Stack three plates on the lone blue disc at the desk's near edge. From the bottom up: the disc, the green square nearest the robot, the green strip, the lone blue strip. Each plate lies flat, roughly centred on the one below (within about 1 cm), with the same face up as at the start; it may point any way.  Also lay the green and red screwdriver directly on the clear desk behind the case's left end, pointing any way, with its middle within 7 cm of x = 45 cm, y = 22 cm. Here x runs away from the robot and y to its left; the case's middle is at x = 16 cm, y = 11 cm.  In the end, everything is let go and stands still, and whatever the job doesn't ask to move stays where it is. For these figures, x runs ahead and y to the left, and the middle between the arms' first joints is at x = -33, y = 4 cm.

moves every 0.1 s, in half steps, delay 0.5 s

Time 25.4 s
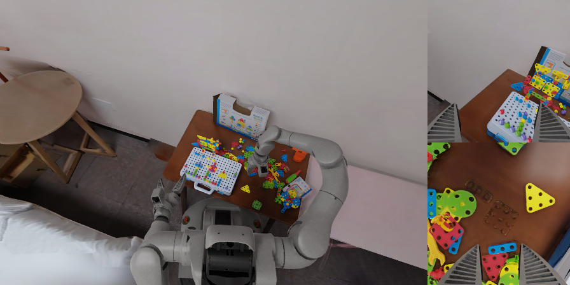C557 R556811393500600500401500487058e605687341 L447770369504536593595470507120e455728205

hold
hold
hold
hold
R498504502
R496510506
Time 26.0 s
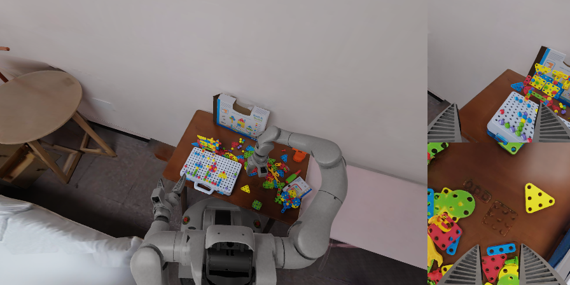C557 R556812393500600500401500486058e604688342 L447770369504536593595470507120e455728205

R498508504
R500506500
R500508502
R500508502
R500508502
R500506502
R500504502
R500504504
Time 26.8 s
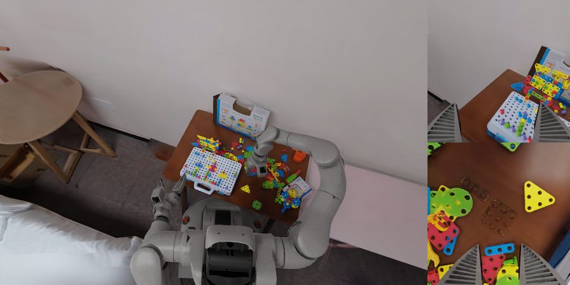C557 R555813393500600500401500486058e603689342 L447770369504536593595470507120e455728205

R500504504
R500502504
R500500504
R500500504
hold
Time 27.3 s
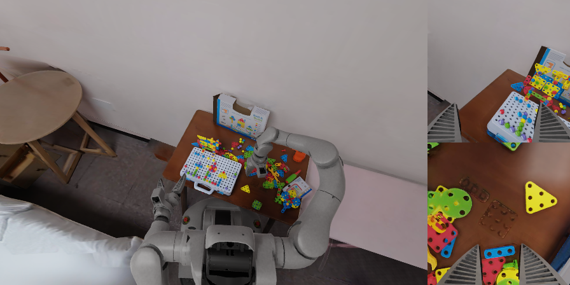C557 R555815393500600500401500486058e603690342 L447770369504536593595470507120e455728205

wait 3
R500500500500500500495
R500500500500500500495
R500500500500500500491
R500500500500500500491
R500500500500500500491
R500500500500500500491
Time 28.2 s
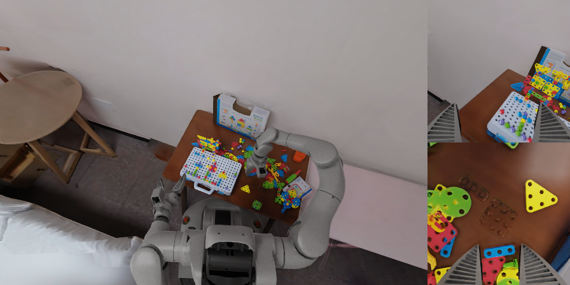C557 R555815393500600500401500486057e603690342 L447770369504536593595470507120e455728205

R500500500500500500491
R500500500500500500495
R500500500500500500495
R500500500500500500495
R500500500500500500506
